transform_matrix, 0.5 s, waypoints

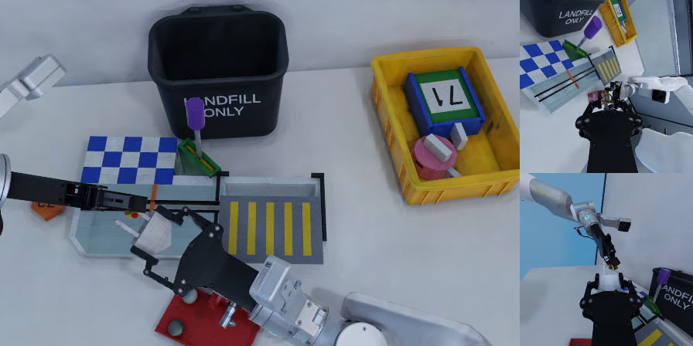R 473 86 157, 47 84 27, 84 -52 17, 46. L 501 115 190, 15 -76 -64, -44 -63 64, 23. Camera 203 -19 744, 51 -2 -86, -4 -100 0
right matrix: -0.284 0.836 0.470 0.473 -0.141 -0.521 0.842 0.086 0.948 0.173 0.266 0.157; gripper: 0.046
left matrix: 0.885 -0.441 0.152 0.501 -0.184 -0.629 -0.756 0.115 0.429 0.640 -0.637 0.190; gripper: 0.023

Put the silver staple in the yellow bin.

right gripper: 0.000
left matrix: 0.885 -0.441 0.148 0.498 -0.187 -0.629 -0.754 0.109 0.426 0.640 -0.640 0.183; gripper: 0.000
